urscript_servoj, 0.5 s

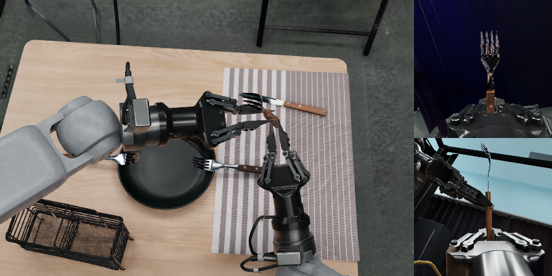R joints -42 56 -38 89 -9 23 64, 517 -56 247, 83 23 51, 6 -94 33, 10. L joints 0 -37 49 -98 -54 -10 29, 504 -41 291, 24 -96 -17, -95 -19 -25, 14. Camera 109 33 1030, 42 3 -90, 8 -100 0
servoj([-0.7388, 0.9817, -0.6678, 1.5565, -0.1543, 0.4022, 1.1214]) # right
rq_move(226) # right
servoj([-0.0071, -0.6476, 0.8603, -1.7162, -0.9360, -0.1756, 0.5020]) # left
rq_move(213) # left

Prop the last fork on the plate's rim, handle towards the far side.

rq_move(150) # right
servoj([-0.0073, -0.6470, 0.8614, -1.7141, -0.9330, -0.1768, 0.5004]) # left
rq_move(255) # left
